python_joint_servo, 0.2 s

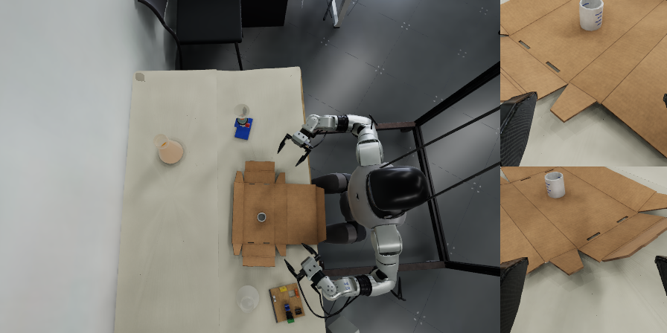R joints 13 -46 -20 -14 36 15 59, 236 -203 93, 64 69 -33, 72 -69 -5, 83. L joints 4 46 16 -20 -25 25 -55, 256 165 77, 50 -74 -46, -83 -56 -1, 83. Camera 417 89 1143, -2 -25 -97, -100 10 0
right.servo_j([0.233, -0.805, -0.349, -0.245, 0.633, 0.268, 1.035])
right.gripper.move(0.083)
left.servo_j([0.074, 0.804, 0.276, -0.352, -0.439, 0.428, -0.959])
left.gripper.move(0.083)

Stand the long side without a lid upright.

right.servo_j([0.192, -0.869, -0.398, -0.249, 0.744, 0.462, 0.991])
right.gripper.move(0.080)
left.servo_j([-0.132, 0.890, 0.195, -0.562, -0.512, 0.888, -0.806])
left.gripper.move(0.080)
